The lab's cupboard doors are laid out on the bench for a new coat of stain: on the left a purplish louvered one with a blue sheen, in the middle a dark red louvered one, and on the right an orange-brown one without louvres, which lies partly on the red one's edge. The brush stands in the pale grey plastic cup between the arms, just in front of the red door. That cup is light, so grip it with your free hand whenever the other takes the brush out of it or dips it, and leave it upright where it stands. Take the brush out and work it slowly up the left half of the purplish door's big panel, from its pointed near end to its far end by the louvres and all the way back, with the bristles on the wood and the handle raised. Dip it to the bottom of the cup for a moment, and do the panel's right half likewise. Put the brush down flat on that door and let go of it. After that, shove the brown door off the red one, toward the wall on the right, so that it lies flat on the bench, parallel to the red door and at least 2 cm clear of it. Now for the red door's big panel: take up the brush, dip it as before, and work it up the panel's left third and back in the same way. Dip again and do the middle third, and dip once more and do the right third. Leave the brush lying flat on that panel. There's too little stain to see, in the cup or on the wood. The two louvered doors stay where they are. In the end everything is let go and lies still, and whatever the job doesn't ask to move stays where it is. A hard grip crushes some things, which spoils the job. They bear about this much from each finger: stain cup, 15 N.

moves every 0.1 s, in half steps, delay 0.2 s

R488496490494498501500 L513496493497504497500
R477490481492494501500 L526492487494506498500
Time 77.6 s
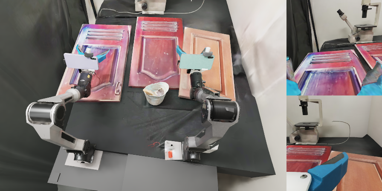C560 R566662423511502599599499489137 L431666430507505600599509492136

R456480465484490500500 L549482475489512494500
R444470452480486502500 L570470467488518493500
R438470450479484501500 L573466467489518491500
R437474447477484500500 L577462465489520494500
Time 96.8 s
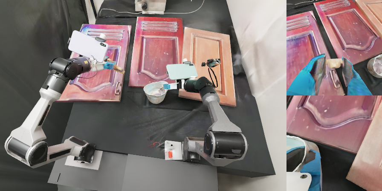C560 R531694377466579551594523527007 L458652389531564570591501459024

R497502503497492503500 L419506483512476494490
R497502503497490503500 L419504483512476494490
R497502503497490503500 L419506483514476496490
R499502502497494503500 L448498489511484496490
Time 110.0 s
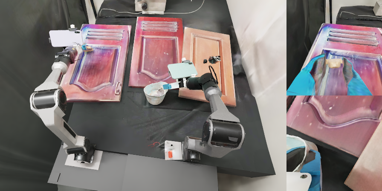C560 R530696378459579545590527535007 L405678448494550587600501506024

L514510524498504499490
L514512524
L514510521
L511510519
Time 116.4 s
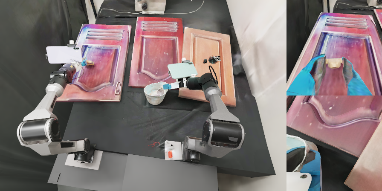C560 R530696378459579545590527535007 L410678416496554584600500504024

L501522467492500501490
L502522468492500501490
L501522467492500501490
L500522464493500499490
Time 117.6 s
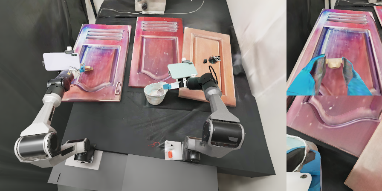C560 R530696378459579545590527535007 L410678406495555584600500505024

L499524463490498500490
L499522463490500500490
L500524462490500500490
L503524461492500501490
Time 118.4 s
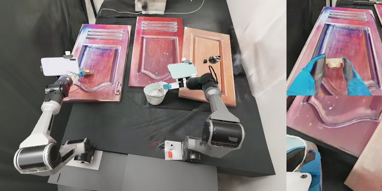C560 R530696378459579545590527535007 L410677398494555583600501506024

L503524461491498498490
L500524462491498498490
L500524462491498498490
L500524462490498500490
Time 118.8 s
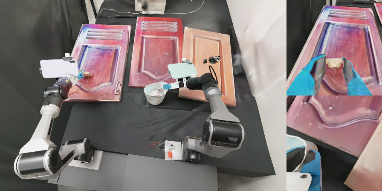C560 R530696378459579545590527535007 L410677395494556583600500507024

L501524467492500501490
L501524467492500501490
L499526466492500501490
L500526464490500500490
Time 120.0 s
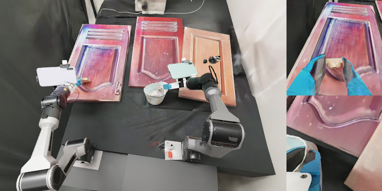C560 R530696378459579545590527535007 L409677384492557582600501509024

L505526463491498498490
L500526462491498498490
L502526463490500500490
L503526461490500500490
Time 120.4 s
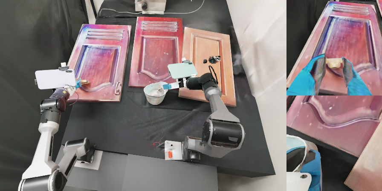C560 R530696378459579545590527535007 L409677380491557582599500510024

L504526467490500500490
L504528467490498500490
L502526466490498500490
L499528463490498497490
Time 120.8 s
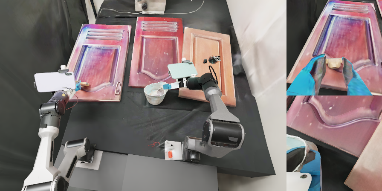C560 R530696378459579545590527535007 L409677376491557581599501510024

L500528462488498498490
L503528461490500500490
L503528461488498498490
L503528461490498500490
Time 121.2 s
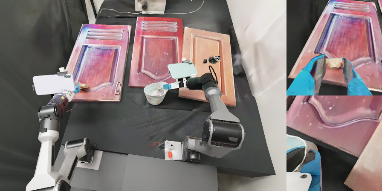C560 R530696378459579545590527535007 L409677373490558581599500512024

L501528467490498500490
L502520476490500500490
L502512481490500500490
L503504484490502500490
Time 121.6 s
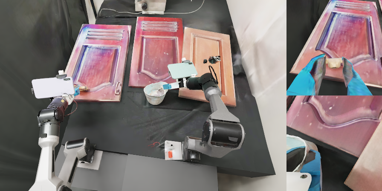C560 R530696378459579545590527535007 L409677370489558581599500513024

L501498486491500498490
L502494488493502499490
L501496493
L502500494
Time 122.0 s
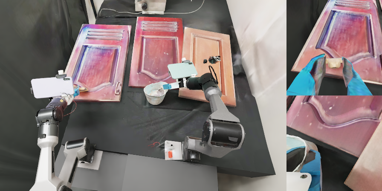C560 R530696378459579545590527535007 L409676368490560579599501512024

L504504495
L504506495
L501506496
L501506496
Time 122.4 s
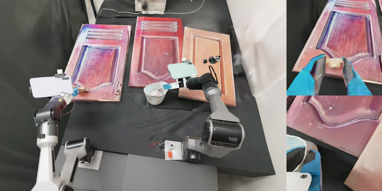C560 R530696378459579545590527535007 L409675368490560580599501512024

L501504496
L500504497
hold
hold
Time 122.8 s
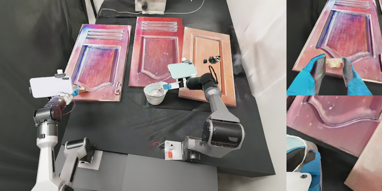C560 R530696378459579545590527535007 L409675367490561579599500512024

hold
L502492501
L503482503
L521460512503508500490
L536444519504514501490
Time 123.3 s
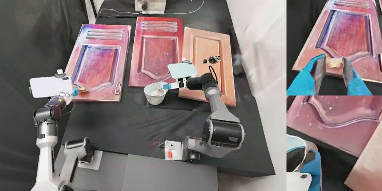C560 R530696378459579545590527535007 L409674367491561579599500512024

L566432533507526501490
L587428542510532500490
L588440540507532501490
L582452535504528501490
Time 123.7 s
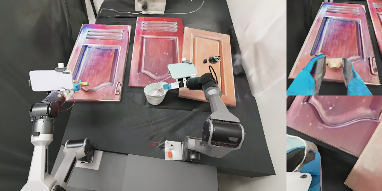C560 R530696378459579545590527535007 L419663372501557582600500499024

L575460532502526501490
L548476521502516501490
L550480517499516502490
L563480520496520502490
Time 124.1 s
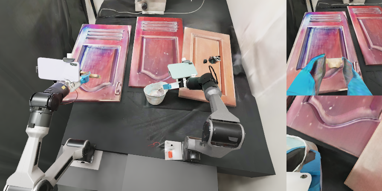C560 R530696378459579545590527535007 L431655377513556582599500484024

L575470525496522502490
L552480519499516502490
L554484516497516500490
L561482516496518502490
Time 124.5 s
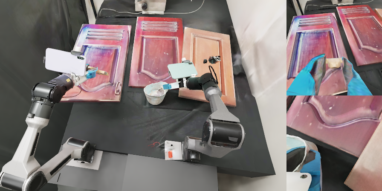C560 R530696378459579545590527535007 L442652381522557579596501473024

L579474520496524502490
L557482515496518502490
L559486509496518502490
L572486507496520502490
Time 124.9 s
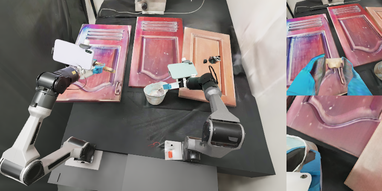C560 R530696378459579545590527535007 L451648384528559576593501464024

L586484505496524502490
L590482500496526502490
L591484496496524502490
L593484490496524502490
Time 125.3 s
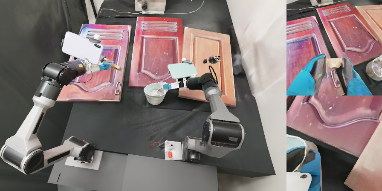C560 R530696378459579545590527535007 L463645386536561571589501454024

L594484489496524502490
L590484488496524502490
L588482486496522502490
L587486478496524502490
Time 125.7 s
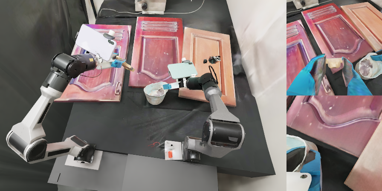C560 R530696378459579545590527535007 L478642385544563564582501443024

L589488469496526502490
L574494469496522502490
L566498453497522500490
L562502439497524500490
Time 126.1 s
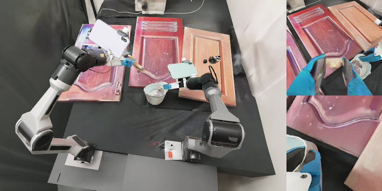C560 R530696378459579545590527535007 L492640382551564557574501433024

L548502447499520502490
L545506444499520502490
L545506441499520502490
L544520446497518503490
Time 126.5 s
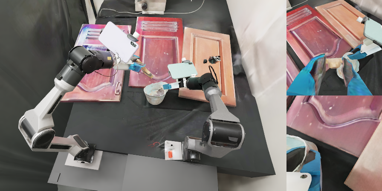C560 R530696378459579545590527535007 L500640374556565551567501426024

L539534452495516506490
L531558471492512509490
L526574490491508511490
L523590503491504511490
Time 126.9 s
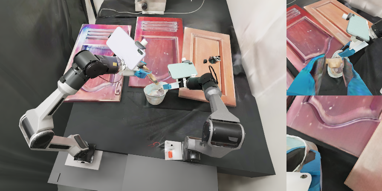C560 R530696378459579545590527535007 L507643366559567545560501420024

L524594509492504509490
L519566505495504506490
L519564508496502505490
L519568508496502505490
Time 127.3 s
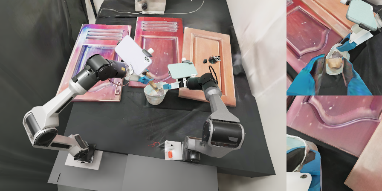C560 R530696378459579545590527535007 L509657367555573541559501419024

L516554505
L515562507496502505490
L515564507
L513550506
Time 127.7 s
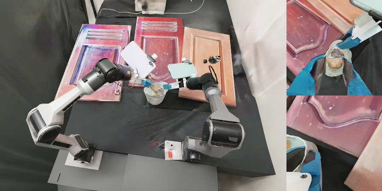C560 R530696378459579545590527535007 L511666368553575539559500419024

L510550503497502503490
L510546503
L507534503
L506536502499502502490
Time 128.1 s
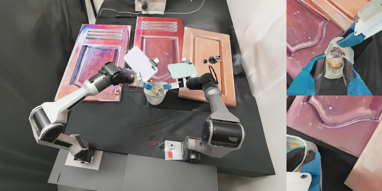C560 R530696378459579545590527535007 L513675369552577538559500419024

L504536501
L504530501499502502490
L503524500
L500522500
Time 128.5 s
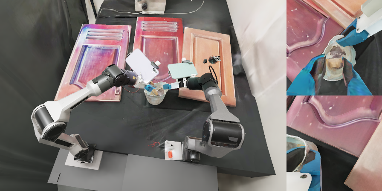C560 R530696378459579545590527535007 L514678370551577537558501419024

L498518499
L498516499
L496508499
L496500499
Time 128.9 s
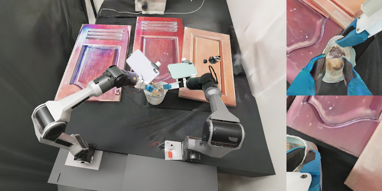C560 R530696378459579545590527535007 L514679370552577537558500419024

L494494498
L494490498497500503490
L496492499
L496498499
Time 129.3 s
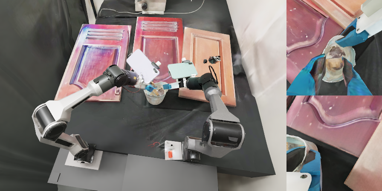C560 R530696378459579545590527535007 L514678370552577537558500419024

L497504497
L497506497
L497504497
L497504497
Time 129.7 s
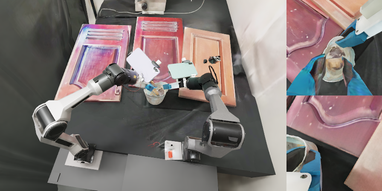C560 R530696378459579545590527535007 L514677370551578537558500419024

L497502497
hold
hold
hold
hold
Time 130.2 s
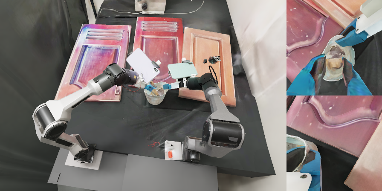C560 R530696378459579545590527535007 L514677370551578536558500419024

L497488500
L495476496501502498490
L492446491504502495490
L490420487506502492490
L488394483507500488490
L489382478508502486490
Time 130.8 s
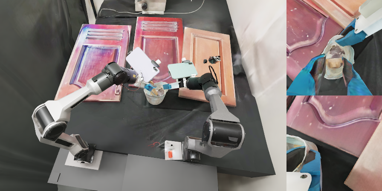C560 R530696378459579545590527535007 L513672369551578537558500418024

L487382474508502486490
L487384472508502486490
L479398485508498486490
L472410500508494486490
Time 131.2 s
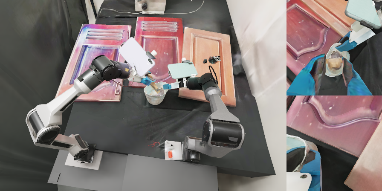C560 R530696378459579545590527535007 L510654367556572541557501418024

L459438529507486488490
L450460552505480491490
L457476550502482494490
L457488553501482496490
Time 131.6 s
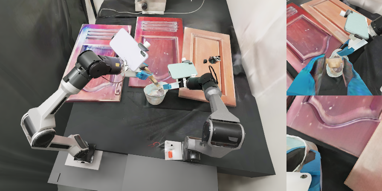C560 R530696378459579545590527535007 L505643369558567546562501421024

L454498558501480498490
L461504551500484500490
L449510544501482498490
L436516538501480498490
